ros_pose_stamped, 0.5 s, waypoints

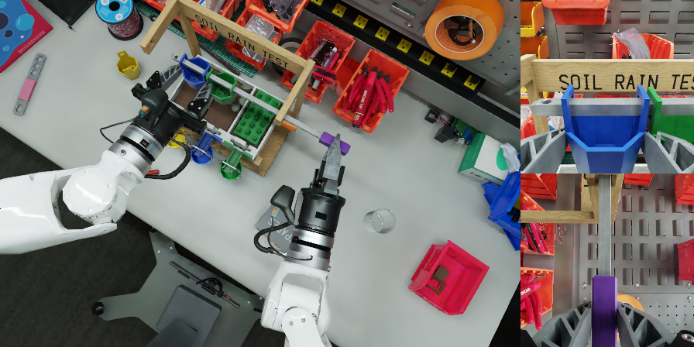R 696 -148 290, 97 23 0, 0 0 100, 18. L 704 147 260, 98 -6 -21, -6 -100 -1, 49. Camera 488 -102 921, 16 8 -98, 47 -88 0
right_pose: {position: {x: 0.6963, y: -0.1479, z: 0.2904}, orientation: {x: 0.440, y: 0.553, z: 0.554, w: 0.440}}
right_gripper: {position: 0.0178}
left_pose: {position: {x: 0.7040, y: 0.1465, z: 0.2599}, orientation: {x: 0.776, y: -0.024, z: 0.630, w: 0.017}}
left_gripper: {position: 0.0491}

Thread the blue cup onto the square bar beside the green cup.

right_pose: {position: {x: 0.6962, y: -0.1468, z: 0.2903}, orientation: {x: 0.439, y: 0.554, z: 0.555, w: 0.439}}
right_gripper: {position: 0.0000}
left_pose: {position: {x: 0.7040, y: 0.1461, z: 0.2599}, orientation: {x: 0.776, y: -0.025, z: 0.630, w: 0.017}}
left_gripper: {position: 0.0619}
